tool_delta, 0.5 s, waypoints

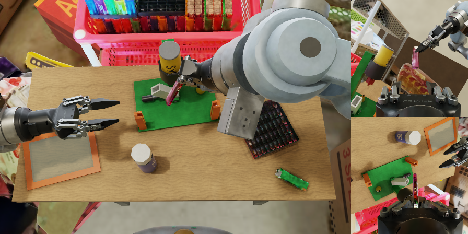R -12 562 274, -40 85 34, -88 -46 11, 9. L -151 630 241, 99 -3 12, 10 -47 -88, 54. Camera 1364, -4 94 34, 100 4 0

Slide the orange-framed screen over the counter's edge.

R455378533505476440491 L410422360520445520501
